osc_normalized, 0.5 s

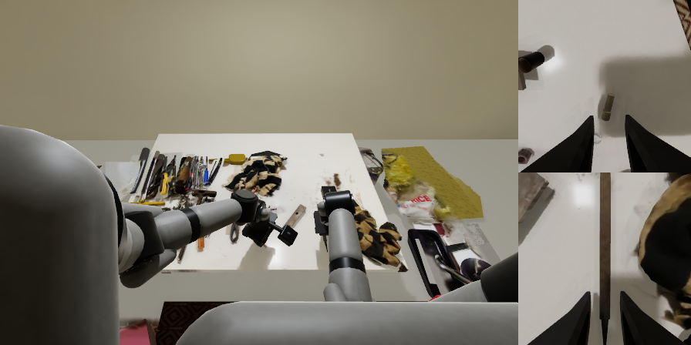R 506 -145 33, 34 0 -94, 1 -100 0, 24. L 468 59 25, -4 -5 -100, -87 49 1, 26. Base. Camera 64 61 738, 70 1 -71, 1 -100 0

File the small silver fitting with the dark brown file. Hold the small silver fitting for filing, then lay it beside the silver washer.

[-0.038, 0.012, -0.087, 0.011, -0.002, 0.002, 0.48, 0.000, 0.000, -0.043, 0.000, 0.000, 0.000, 0.43, 0.000, 0.000, 0.000]
